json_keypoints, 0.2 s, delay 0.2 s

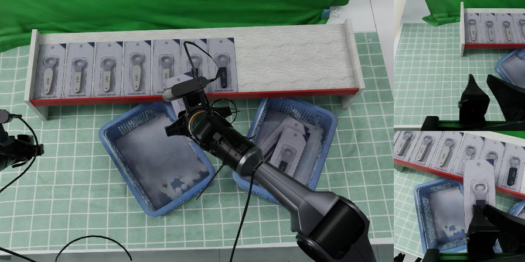R 384 14 165, 47 15 -87, 33 -95 2, 20. L 321 387 198, 55 -1 -83, 0 -100 1, 33. Camera 28 11 1024, 35 -1 -94, -2 -100 0
{"right": {"points": [328.0, -4.0, 269.0, 377.9, 32.4, 164.2, 390.9, -5.2, 164.9]}, "left": {"points": [254.2, 387.8, 297.5, 320.7, 360.5, 197.8, 320.6, 413.8, 197.4]}}

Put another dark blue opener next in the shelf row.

{"right": {"points": [378.2, -50.1, 266.5, 431.6, -21.7, 161.5, 439.0, -54.9, 161.8]}, "left": {"points": [254.0, 387.7, 297.4, 320.5, 360.2, 197.7, 320.5, 414.1, 197.3]}}
